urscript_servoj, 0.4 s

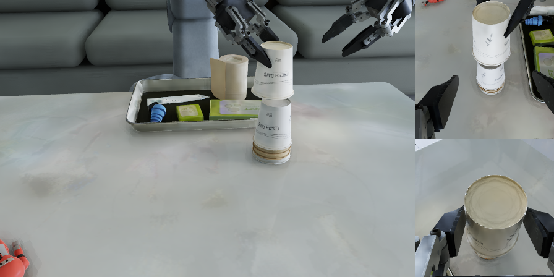R joints -17 58 -53 96 58 -25 12, 476 124 195, 44 63 -64, 82 -58 0, 56. L joints 27 -36 17 -69 -27 -7 72, 471 227 212, 7 -76 -64, -100 -9 0, 74. Camera 1055 -10 383, -86 3 -51, 4 100 -1
servoj([-0.2968, 1.0086, -0.9166, 1.6780, 1.0062, -0.4348, 0.2078]) # right
rq_move(112) # right
servoj([0.4769, -0.6231, 0.2994, -1.2008, -0.4732, -0.1148, 1.2533]) # left
rq_move(66) # left

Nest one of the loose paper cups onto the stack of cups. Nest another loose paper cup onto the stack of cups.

servoj([-0.2904, 1.0278, -0.9215, 1.6660, 1.0098, -0.4369, 0.2192]) # right
rq_move(116) # right
servoj([0.4520, -0.5908, 0.3192, -1.2139, -0.5070, -0.1136, 1.2638]) # left
rq_move(64) # left
